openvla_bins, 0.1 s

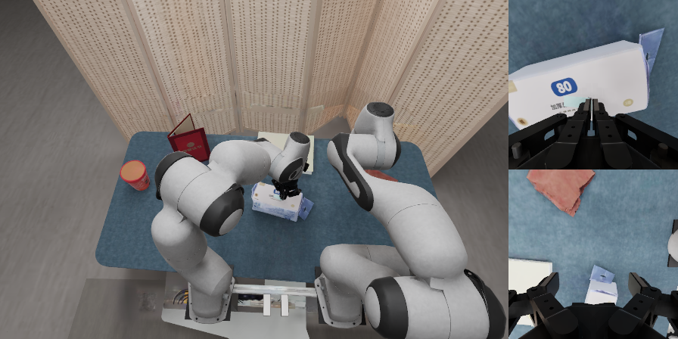R 339 7 1023, 2 51 86, -5 86 -51, 85. L 122 109 1178, -9 66 75, 85 44 -29, 3. Camera 1193, -2 -52 -86

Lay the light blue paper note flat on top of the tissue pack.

128 128 128 128 128 128 255 128 128 128 128 128 128 104
